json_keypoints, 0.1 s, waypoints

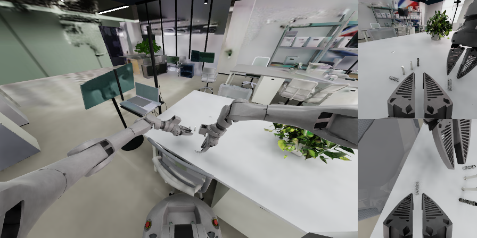R 477 -157 55, 7 25 -97, 97 -25 1, 29. L 611 -82 88, 19 -84 -50, -97 -23 0, 28. Base. Camera 53 25 667, 78 -2 -62, -2 -100 0
{"right": {"points": [468.7, -186.4, 171.2, 453.0, -150.5, 55.1, 500.8, -162.7, 55.4]}, "left": {"points": [587.7, 18.8, 148.1, 587.4, -87.8, 88.1, 634.4, -77.0, 87.9]}, "base": [0.0, 0.0, 0.000]}

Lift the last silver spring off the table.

{"right": {"points": [466.5, -178.9, 149.8, 451.3, -143.8, 33.3, 500.4, -156.1, 34.2]}, "left": {"points": [587.4, 19.4, 148.2, 586.7, -87.6, 88.4, 635.5, -76.0, 88.1]}, "base": [0.0, 0.1, 0.000]}
